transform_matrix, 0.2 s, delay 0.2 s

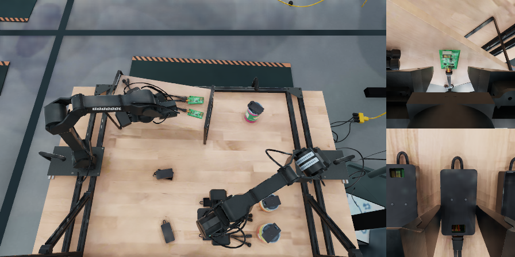R -212 -60 28, 0 17 -99, 100 3 0, 34. L 186 241 168, 57 32 -75, -50 87 0, 53. Camera -301 31 1027, 42 0 -91, 1 -100 1
right matrix: -0.031 1.000 -0.002 -0.212 0.986 0.031 0.167 -0.060 0.167 0.003 -0.986 0.028; gripper: 0.034
left matrix: -0.653 -0.497 0.572 0.186 -0.377 0.868 0.324 0.241 -0.657 -0.004 -0.754 0.168; gripper: 0.053

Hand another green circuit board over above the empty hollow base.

right matrix: -0.031 1.000 -0.002 -0.212 0.986 0.031 0.166 -0.060 0.166 0.003 -0.986 0.027; gripper: 0.000
left matrix: -0.649 -0.499 0.574 0.188 -0.377 0.867 0.327 0.242 -0.661 -0.004 -0.751 0.154; gripper: 0.054
